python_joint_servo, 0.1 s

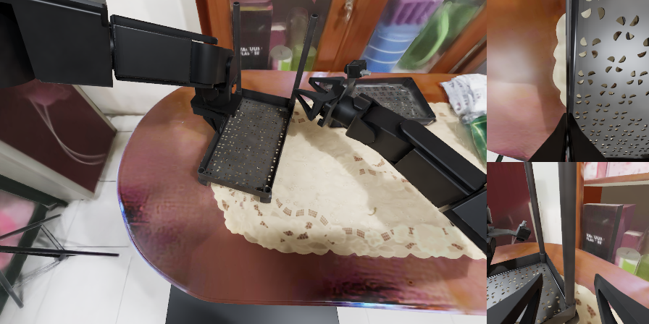R joints -26 35 39 -87 -44 15 2, 628 -119 132, 71 70 -4, 70 -71 -3, 55. L joints 82 -19 -111 84 111 44 -64, 564 91 56, -14 5 -99, -30 -95 0, 2. Torso joints 120. Base. Camera 220 25 487, 50 1 -87, 1 -100 -1
right.servo_j([-0.445, 0.605, 0.677, -1.527, -0.765, 0.270, 0.027])
right.gripper.move(0.055)
left.servo_j([1.434, -0.325, -1.943, 1.459, 1.933, 0.775, -1.109])
left.gripper.move(0.002)
torso.move(0.120)
base.move(0.000, 0.000, 0.000)

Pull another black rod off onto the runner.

right.servo_j([-0.475, 0.571, 0.688, -1.487, -0.751, 0.270, 0.019])
right.gripper.move(0.056)
left.gripper.move(0.000)
